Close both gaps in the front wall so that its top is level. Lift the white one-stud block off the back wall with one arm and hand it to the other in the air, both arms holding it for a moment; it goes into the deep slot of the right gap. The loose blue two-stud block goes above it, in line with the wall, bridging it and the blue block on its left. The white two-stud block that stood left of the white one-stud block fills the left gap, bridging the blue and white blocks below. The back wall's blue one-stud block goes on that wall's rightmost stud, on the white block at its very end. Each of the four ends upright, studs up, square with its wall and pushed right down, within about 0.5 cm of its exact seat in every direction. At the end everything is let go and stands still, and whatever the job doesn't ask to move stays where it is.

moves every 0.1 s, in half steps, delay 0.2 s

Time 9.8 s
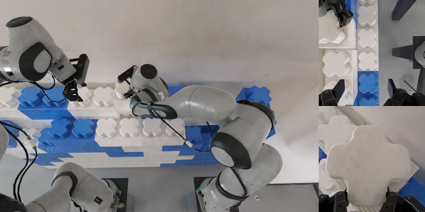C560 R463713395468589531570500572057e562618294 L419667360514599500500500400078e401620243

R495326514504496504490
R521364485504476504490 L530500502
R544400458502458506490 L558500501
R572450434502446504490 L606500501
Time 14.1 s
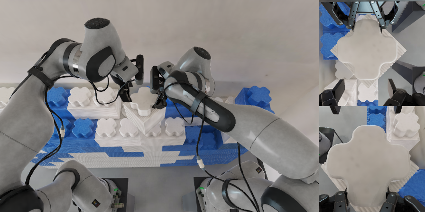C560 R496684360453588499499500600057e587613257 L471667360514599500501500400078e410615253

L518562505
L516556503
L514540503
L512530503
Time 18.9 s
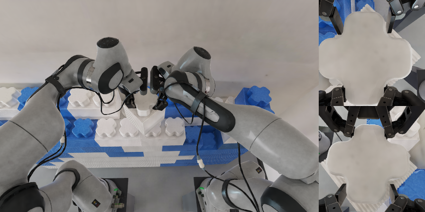C560 R496684361453588500499500600078e587613257 L474685360514599498499498400057e411615254

L506498502
L504498500
L504500500
L504500500
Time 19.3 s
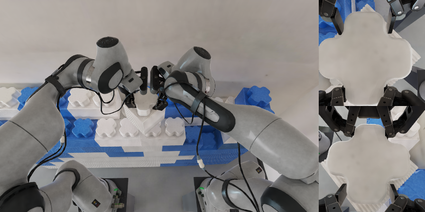C560 R496684361453588500499500600078e587613257 L474684361514599499499499400057e411615254

L504500500
R512478499
R524456499
R542428502
R556408501
R590420505500510494500
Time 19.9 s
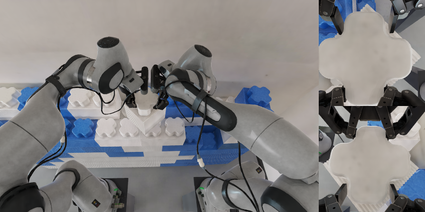C560 R498682361454589499498501600078e587613256 L475684361514599499500499400057e411615254

R620440508499516486500
R646476512497524480500
R657504514495528476500
R661522516493528474500
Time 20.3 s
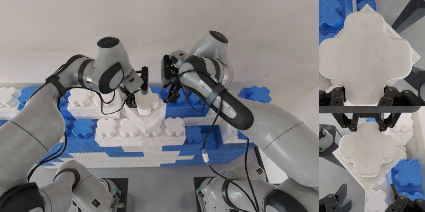C560 R512671363458591500502501600078e589614253 L475684361514599499500499400057e411615254

R659528514493530472500
R659532514493530472500
R657530514493530472500
R658528512495530472500
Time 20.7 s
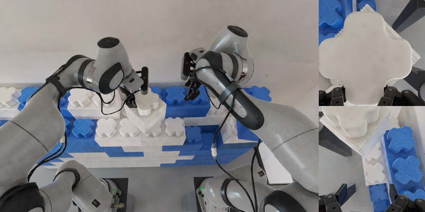C560 R538673366472596502516503599078e589614250 L475684361514599499500499400057e411615254

R657528514495528472500
R655530514495528472500
R655532516493528472500
R653536520493528480500
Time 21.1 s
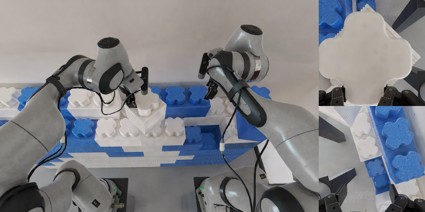C560 R564676369488599502531502595078e588614250 L475685361514599499500499400057e411615254

R653538524495528486500
R655536528496528494500
R656534534500528498500
R656530540502526500500
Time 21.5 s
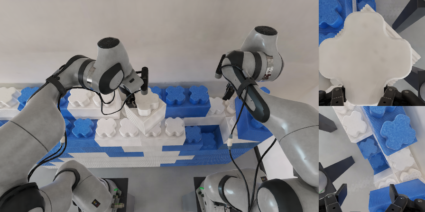C560 R589681371499600499546501589078e587614252 L475685361514599499500499400057e411615254

R658530544502524498500
R658530546502522498500
R658530546502522498500
R660532548502522498500
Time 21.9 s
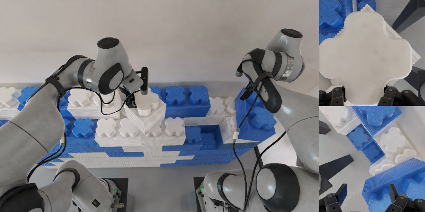C560 R614685373499600499560501580078e588613257 L475684361514599500500500400057e411615254

R662532548502522498500
R658546552502522498500
R651558558502522500500
R627582563502520502500
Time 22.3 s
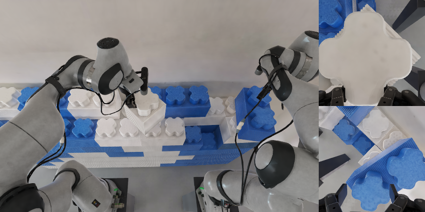C560 R640689376500600499571501571078e589612268 L475684361514599500500500400057e411615253

R607602568502520502500
R577604566502516502500
R553596561502512502500
R528562547504504504500
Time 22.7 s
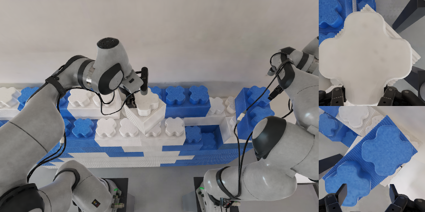C560 R660700381501600497579501561078e592614284 L475684361514599500500500400057e411615253

R510530537506500504500
R501506528508498504500
R497496522510498505500
R493496520510498505500
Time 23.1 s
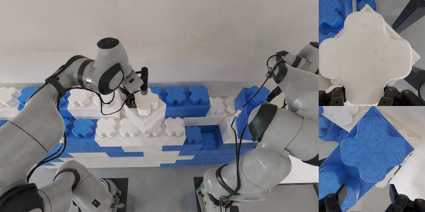C560 R666711385502600494581502558078e594617295 L475684361514599500500500400057e411615253

R491500518510498505500
R493502514508498504500
R496504508
R498504502
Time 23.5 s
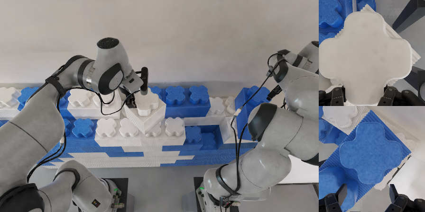C560 R666710387500600497581501559078e594617295 L475684361514599500500500400057e411615253

R498504500
R498504500
R498506498
R498506498
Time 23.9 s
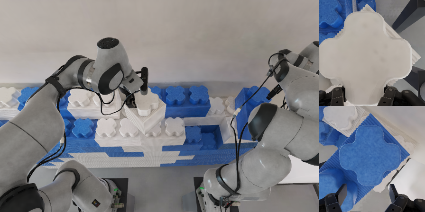C560 R666710388500600499581501559078e594617295 L475684361514599500500500400057e411615253

R498504498
R498504498
hold
hold
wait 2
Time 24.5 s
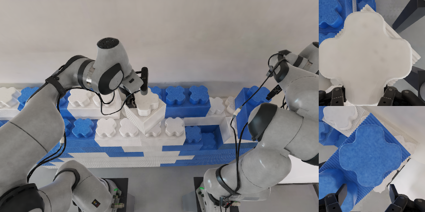C560 R665710388499600499581501559078e594617295 L475684361514599500500500400057e411615253

hold
R498520500
R498544502
R498562502
R500568502
R502562502500498498500
R502546504
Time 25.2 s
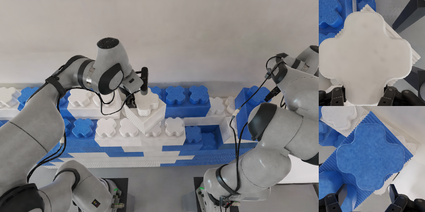C560 R665715387499600500581501559078e594617296 L475684361514599500500500400057e411615253

R502536504
R500526504
R500524506
R500522506
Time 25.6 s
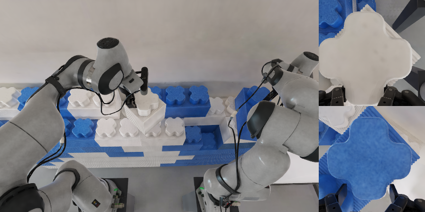C560 R665723387500600500580500559078e595618298 L475684361514599500500500400057e411615253

R500524506
R500524506
R500524506
R500518506
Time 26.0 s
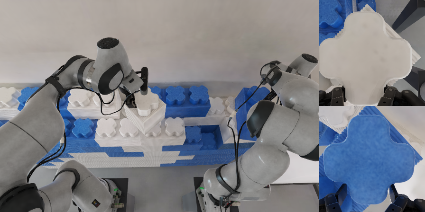C560 R665726387500600500580500559078e595618299 L475684361514599500500500400057e411615253

R500512504
R500508504
R500504504
R500504506
